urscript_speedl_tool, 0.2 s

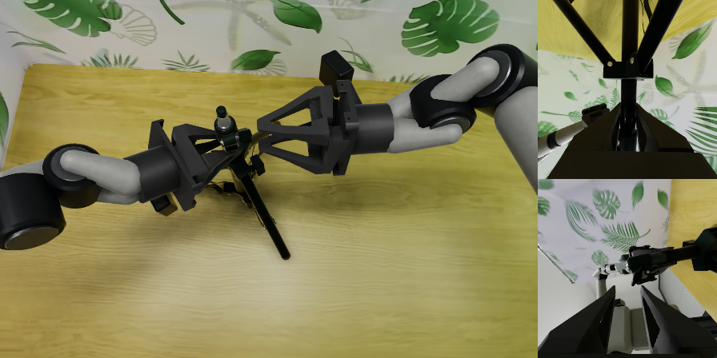R -5 397 176, -100 1 -6, 2 98 -20, 37. L -56 471 194, 77 41 49, -54 -1 84, 22. Camera 696, -1 95 30, 100 1 0

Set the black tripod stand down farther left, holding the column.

speedl(in_tool([-0.001, 0.002, 0.001, 0.00, 0.00, 0.00]), a=5) # right
rq_move(147) # right
speedl(in_tool([0.001, 0.003, -0.002, 0.00, 0.00, 0.00]), a=5) # left
rq_move(255) # left
